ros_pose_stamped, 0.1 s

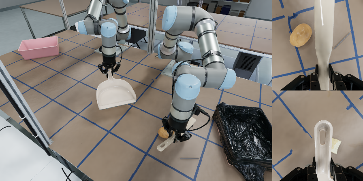R 538 62 168, 0 -11 -99, -78 62 -7, 30. L 733 575 139, 0 0 -100, 25 97 -1, 26. Camera 1158 643 763, -64 -40 -65, -53 85 0
right_pose: {position: {x: 0.5379, y: 0.0620, z: 0.1678}, orientation: {x: 0.435, y: -0.898, z: 0.050, w: 0.024}}
right_gripper: {position: 0.0304}
left_pose: {position: {x: 0.7333, y: 0.5754, z: 0.1390}, orientation: {x: -0.126, y: -0.992, z: 0.002, w: 0.002}}
left_gripper: {position: 0.0256}

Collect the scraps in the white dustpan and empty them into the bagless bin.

right_pose: {position: {x: 0.5135, y: -0.0550, z: 0.1610}, orientation: {x: 0.522, y: -0.849, z: 0.064, w: 0.050}}
right_gripper: {position: 0.0000}
left_pose: {position: {x: 0.7332, y: 0.5753, z: 0.1389}, orientation: {x: -0.126, y: -0.992, z: 0.002, w: 0.002}}
left_gripper: {position: 0.0000}
